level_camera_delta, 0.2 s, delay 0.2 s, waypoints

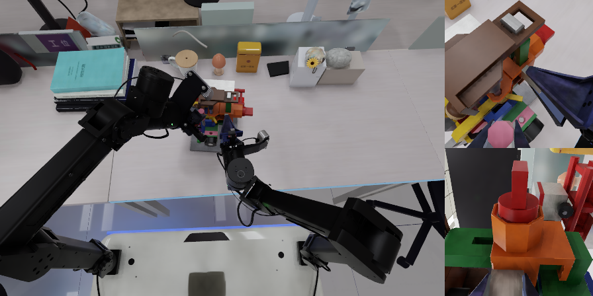R 21 574 326, -14 0 99, 2 100 0, 25. L -48 509 307, 56 70 45, 64 -2 -76, 15. Camera 793, 1 92 39, 100 -1 0

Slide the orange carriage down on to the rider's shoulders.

R495496502499501488475 L446464502502501501485
